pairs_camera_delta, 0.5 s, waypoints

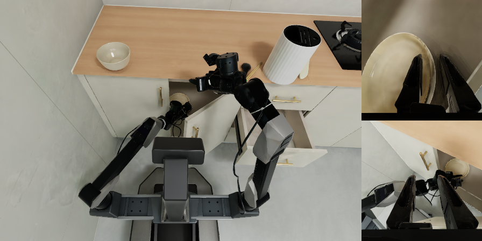R 54 -158 743, -64 -25 73, 76 -33 55, 33. L 36 -82 1223, 50 -38 78, 53 84 7, 25. Camera 836, 3 -54 -84

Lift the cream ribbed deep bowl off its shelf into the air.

R: position x=+0 y=+0 z=+0 rotation rx=+0.0 ry=+0.0 rz=+0.0 grip=+1 | L: position x=-4 y=-5 z=-56 rotation rx=-1.1 ry=-1.7 rz=+2.2 grip=+1
